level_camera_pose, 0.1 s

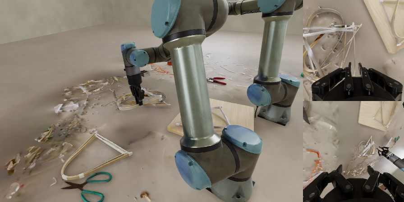R 205 281 1316, -55 82 -16, -32 -39 -86, 87. L -70 522 930, 15 99 -6, 50 -13 -86, 28. Camera 594, 0 48 88, 100 0 0
R551570579445582484468461414087 L483630483515599494550487414028

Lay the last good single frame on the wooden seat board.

L483634482515599493550487415028
